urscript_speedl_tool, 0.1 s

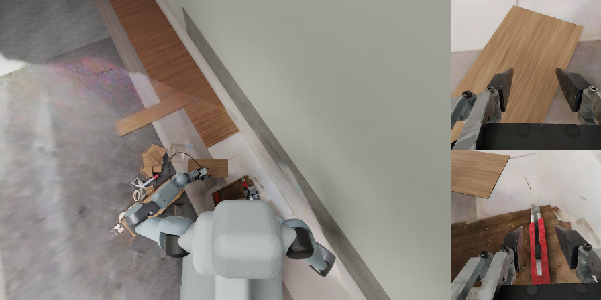R 166 1396 221, -22 70 68, 95 -1 31, 41. L -115 1418 335, 58 73 37, 46 8 -88, 51. Camera 1481, 0 94 34, 100 0 0

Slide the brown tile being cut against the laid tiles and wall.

speedl(in_tool([0.000, 0.000, 0.000, 0.00, 0.00, 0.00]), a=5) # right
rq_move(152) # right
speedl(in_tool([0.150, 0.156, 0.146, -0.63, 0.09, 0.81]), a=5) # left
rq_move(143) # left
